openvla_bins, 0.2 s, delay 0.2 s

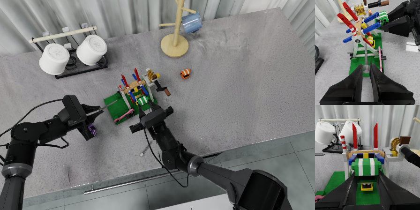R -49 -5 718, -48 -74 47, 87 -45 19, 30. L -200 20 670, 61 -27 75, 52 85 -11, 10. Camera 759, -1 -40 -92

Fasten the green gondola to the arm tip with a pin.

128 128 128 128 128 128 0 132 126 129 130 128 129 0
